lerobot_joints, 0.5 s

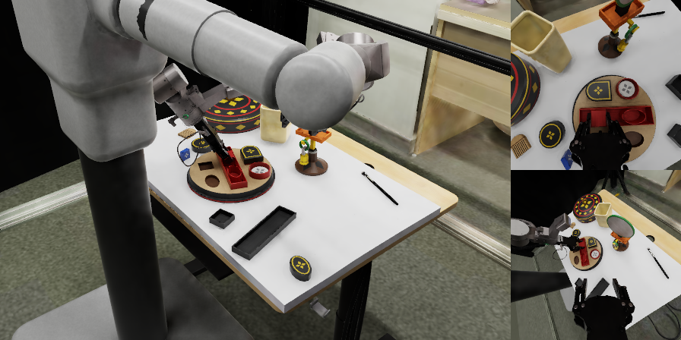R joints 68 83 -87 -115 65 38 35, 334 -199 231, 11 62 -78, 79 -53 -31, 61. L joints -7 32 62 -112 -66 39 56, 312 53 44, 49 -21 -85, -39 -92 0, 35. Camera -359 -932 783, 51 66 -55, 79 -61 0
{"right_j1.pos": 67.9, "right_j2.pos": 83.2, "right_j3.pos": -87.0, "right_j4.pos": -115.1, "right_j5.pos": 65.4, "right_j6.pos": 38.1, "right_j7.pos": 34.9, "right_grip.pos": 86, "left_j1.pos": -7.5, "left_j2.pos": 31.9, "left_j3.pos": 61.7, "left_j4.pos": -112.5, "left_j5.pos": -65.7, "left_j6.pos": 39.4, "left_j7.pos": 55.7, "left_grip.pos": 50}

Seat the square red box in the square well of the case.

{"right_j1.pos": 67.9, "right_j2.pos": 83.2, "right_j3.pos": -87.0, "right_j4.pos": -115.1, "right_j5.pos": 65.4, "right_j6.pos": 38.1, "right_j7.pos": 34.9, "right_grip.pos": 87, "left_j1.pos": -7.3, "left_j2.pos": 31.6, "left_j3.pos": 59.9, "left_j4.pos": -115.9, "left_j5.pos": -68.8, "left_j6.pos": 41.9, "left_j7.pos": 59.9, "left_grip.pos": 0}
